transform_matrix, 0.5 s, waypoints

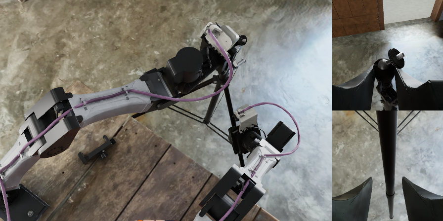R 551 -184 -161, 31 70 -65, 90 -44 -5, 45. L 625 -60 235, 98 -22 -3, -22 -98 -2, 29. Camera 142 -196 1143, 25 18 -95, 58 -81 0
right matrix: 0.322 0.896 0.307 0.551 0.566 -0.442 0.696 -0.184 0.759 -0.050 -0.649 -0.161; gripper: 0.045
left matrix: 0.023 -0.217 0.976 0.625 -0.021 -0.976 -0.216 -0.060 1.000 -0.015 -0.027 0.235; gripper: 0.029

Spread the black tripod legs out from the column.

right matrix: 0.266 0.899 0.348 0.552 0.576 -0.438 0.690 -0.221 0.773 0.017 -0.634 -0.070
left matrix: 0.026 -0.211 0.977 0.623 -0.017 -0.977 -0.211 -0.059 1.000 -0.011 -0.029 0.193; gripper: 0.000
